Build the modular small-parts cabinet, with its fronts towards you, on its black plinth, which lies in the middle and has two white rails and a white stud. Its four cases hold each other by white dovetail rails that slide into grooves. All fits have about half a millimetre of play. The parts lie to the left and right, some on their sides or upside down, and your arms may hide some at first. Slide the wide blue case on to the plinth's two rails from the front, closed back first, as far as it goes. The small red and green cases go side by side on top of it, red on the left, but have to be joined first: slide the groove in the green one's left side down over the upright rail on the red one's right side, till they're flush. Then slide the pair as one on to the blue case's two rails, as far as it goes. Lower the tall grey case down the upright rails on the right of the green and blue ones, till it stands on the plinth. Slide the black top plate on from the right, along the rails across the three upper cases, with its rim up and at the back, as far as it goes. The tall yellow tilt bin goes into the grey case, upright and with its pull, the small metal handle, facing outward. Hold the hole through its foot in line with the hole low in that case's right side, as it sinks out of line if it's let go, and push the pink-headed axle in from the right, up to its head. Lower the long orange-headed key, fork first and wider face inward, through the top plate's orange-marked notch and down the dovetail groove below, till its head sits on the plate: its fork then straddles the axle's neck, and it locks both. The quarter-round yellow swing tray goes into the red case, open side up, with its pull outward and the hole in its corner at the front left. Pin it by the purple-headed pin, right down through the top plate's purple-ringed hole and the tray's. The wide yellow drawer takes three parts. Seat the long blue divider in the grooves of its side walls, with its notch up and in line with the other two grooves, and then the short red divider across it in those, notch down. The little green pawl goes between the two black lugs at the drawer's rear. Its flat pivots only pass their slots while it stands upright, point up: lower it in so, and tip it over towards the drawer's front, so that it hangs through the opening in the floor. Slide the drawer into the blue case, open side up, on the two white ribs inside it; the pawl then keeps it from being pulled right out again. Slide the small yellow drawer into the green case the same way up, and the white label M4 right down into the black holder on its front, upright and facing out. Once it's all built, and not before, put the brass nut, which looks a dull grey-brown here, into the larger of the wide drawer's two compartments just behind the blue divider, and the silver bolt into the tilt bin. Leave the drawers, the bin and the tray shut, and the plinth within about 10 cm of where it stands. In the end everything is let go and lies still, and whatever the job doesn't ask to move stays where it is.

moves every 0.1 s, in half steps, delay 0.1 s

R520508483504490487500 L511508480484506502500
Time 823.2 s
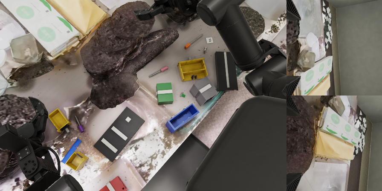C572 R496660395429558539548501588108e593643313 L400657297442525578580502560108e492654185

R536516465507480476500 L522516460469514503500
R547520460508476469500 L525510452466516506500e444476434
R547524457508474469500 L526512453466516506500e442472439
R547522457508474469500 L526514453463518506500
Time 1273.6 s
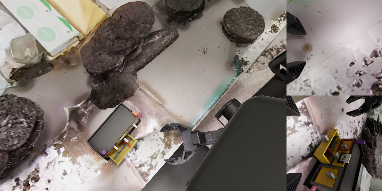C572 R514720271411544489487500599108e616633315 L441729213476597499494500600060e441605162

L499506499500500500477
L497514500500500500477
L497518500500500500482
L499516501500500500493
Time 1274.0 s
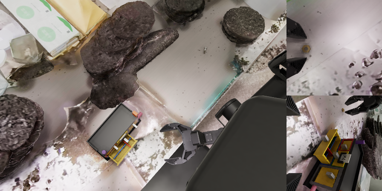C572 R514721271411544489487500599108e616633315 L440731213475597498494500600038e441606163

L499516501
L497514503
L499514501
L499516501
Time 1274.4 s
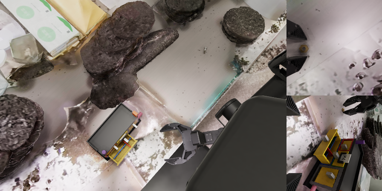C572 R514721271411544489487500599108e616633315 L440734212475597498494500600037e441607164

L500510503
L500504503501500499464
L503500503501500499464
L500500503500500500475
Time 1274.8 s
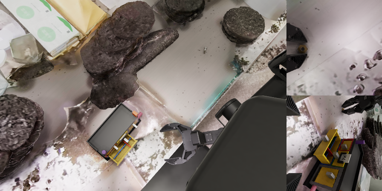C572 R514721271411544489487500599108e616633315 L439735212476597498493500600018e441608165

L503498503500502500483
L504498501500502500483
L504498499501500499483
L504500501
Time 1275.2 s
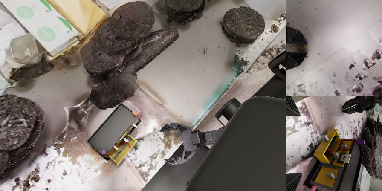C572 R514721271411544489487500599108e616633315 L439735212475597498494500600018e441607164

hold
L503500503
L503500503
L503498503
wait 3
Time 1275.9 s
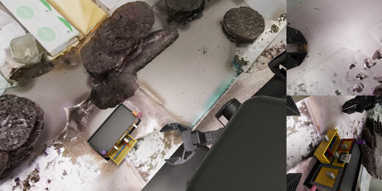C572 R514721271411544489487500599108e616633315 L440735213476597499494500600018e441606163

hold
L510468510500504500490
L517436520499508499490
L529416536501514499490
L535410548501518499490
L543434550501520499490
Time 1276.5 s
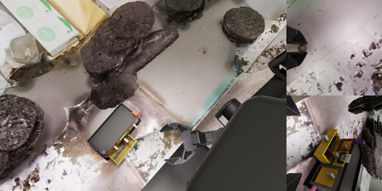C572 R514721271411544489487500599108e616633315 L445719218477597500503501600018e440602161

L542456554503522500490
L545466549500522500490
L546476553500522500490e493518527
L549488556501524499490e495526534
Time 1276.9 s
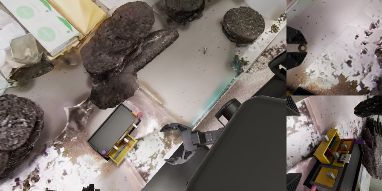C572 R514721271411544489487500599108e616633315 L453712228476597504519501598018e439602165

L552492559501524499490
L530494535500514500490
L532498536501514499490
L539500546500520500490
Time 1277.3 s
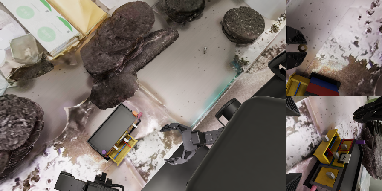C572 R514721271411544489487500599108e616633315 L462711237478597507531500595018e438606172

L548500560500524500490
L526500536500514500490
L525502535501514501490e502518530
L535504545501518501490
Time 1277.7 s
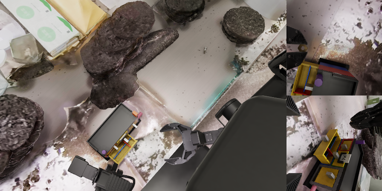C572 R514721271411544489487500599108e616633315 L469711245479597510544501590018e437609182

L549504559500524500490
L527504535500514500490
L522508535501512501490
L523514539500514503490
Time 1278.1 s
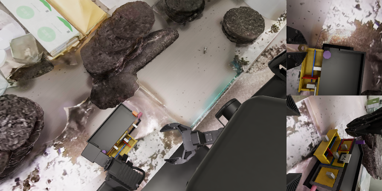C572 R514721271411544489487500599108e616633315 L476712254480597512554500584018e438612190

L528512541500516500490
L520510531500512500490
L513508527501508501490
L505512521
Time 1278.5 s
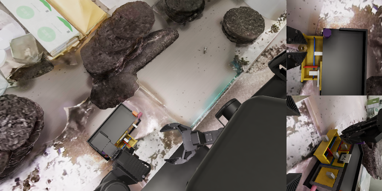C572 R514721271411544489487500599108e616633315 L481714261481597514562501578018e439614197

L495514514
L492514509
L492512509
L494512509
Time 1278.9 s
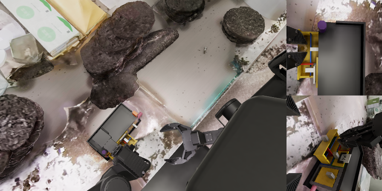C572 R514721271411544489487500599108e616633315 L480717263481597515562500578018e439615199

L493512510
L494510509
L497506506
hold
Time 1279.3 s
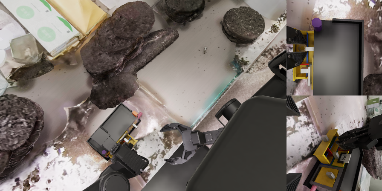C572 R514721271411544489487500599108e616633315 L478718264481597515562501578018e440616200

hold
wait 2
L496504504506502506490
L490508507510502513490
L490514502509500511490
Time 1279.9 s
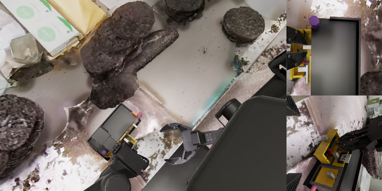C572 R514721271411544489487500599108e616633315 L477719266477595519563500578018e440617200

L493514499507500510490
L494510500506500508490
L499512499
L496512499501500504490
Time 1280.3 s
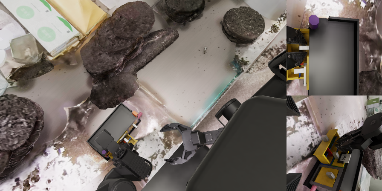C572 R514721271411544489487500599108e616633315 L476721266472593523563500578018e442619201

L494512500
L499512499
L497506500
hold
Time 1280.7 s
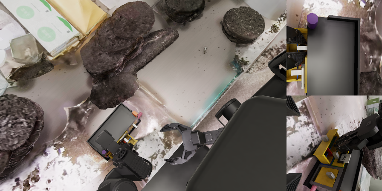C572 R514721271411544489487500599108e616633315 L475722267470592524563500578018e442620201

hold
hold
L500502497499500499514
L500502497499500499506
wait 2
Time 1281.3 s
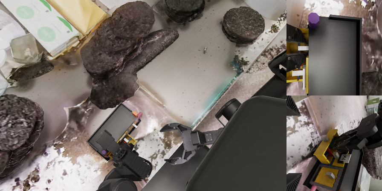C572 R514721271411544489487500599108e616633315 L476723266471593523563500578024e442620201

hold
hold
L503486497
L507474496
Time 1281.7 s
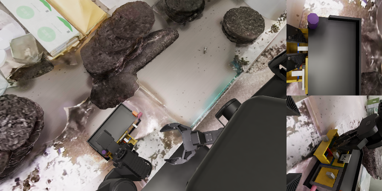C572 R514721271411544489487500599108e616633315 L475722266471593523563500578024e442620201

L518446490
L525426483
L521450490
L510484498
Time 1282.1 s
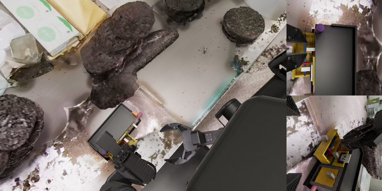C572 R514721271411544489487500599108e616633315 L479711264471593524563500578024e440617199

hold
hold
hold
R505490527 L506496494500500500477
R509482554 L510494493500500500477
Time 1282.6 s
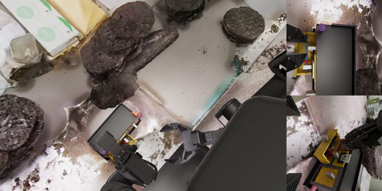C572 R514720272411544488487500599108e617632316 L479711264471593524563500578015e440617199

R508480564 L535496481500500500486
R504480554 L559498471
R502480547 L576502462
R500488528 L556532471
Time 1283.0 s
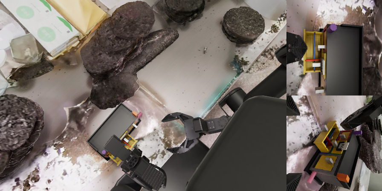C572 R516717283411545488487500599108e619627320 L487710259470592524562500578000e443622200

R497494511 L538560481
R497496500 L524572484
L517546488
L506544494
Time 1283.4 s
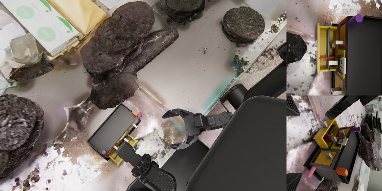C572 R516716284411545488487500599108e620626321 L493721256471593523563500578000e448628201

L499556507
L487540510
L480512517
L474498524
